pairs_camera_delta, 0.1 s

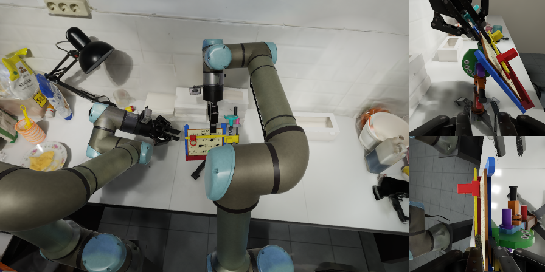R 33 -28 936, 1 94 34, -8 -33 94, 11. L -114 -2 978, 86 26 44, 4 83 -55, 27. Camera 1053, 2 -56 -83

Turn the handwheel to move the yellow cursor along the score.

R: position x=+0 y=-3 z=-1 rotation rx=-0.1 ry=+0.1 rz=+0.0 grip=-1 | L: position x=+0 y=+0 z=+0 grip=-1
